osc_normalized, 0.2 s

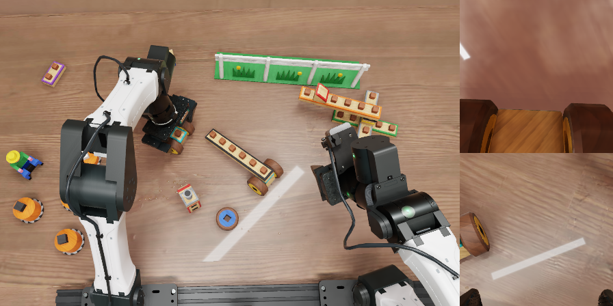R 253 -164 158, 58 23 -78, 38 -92 2, 59. L 376 156 30, -11 -19 -98, 88 -48 -1, 93. Camera 20 38 903, 33 -1 -94, -2 -100 0

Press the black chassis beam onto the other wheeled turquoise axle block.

[0.083, 0.132, 0.001, -0.053, 0.109, 0.088, -0.23, 0.036, 0.008, 0.076, -0.009, -0.033, 0.003, -0.99]
